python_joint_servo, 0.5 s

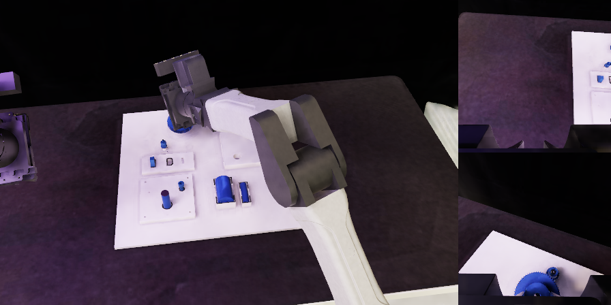R joints 18 140 110 -4 0 0, 614 -50 54, 80 26 -55, 31 -95 0, 30. L joints -4 87 78 -41 -3 -3, 378 227 192, 64 0 -77, 0 -100 0, 25. Camera -128 -10 731, 67 -14 -73, -21 -98 -1
right.servo_j([0.313, 2.440, 1.925, -0.062, 0.001, 0.001])
right.gripper.move(0.030)
left.servo_j([-0.073, 1.514, 1.360, -0.724, -0.049, -0.054])
left.gripper.move(0.025)

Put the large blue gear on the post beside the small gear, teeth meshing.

right.servo_j([0.314, 2.448, 1.910, -0.043, 0.008, -0.004])
right.gripper.move(0.000)
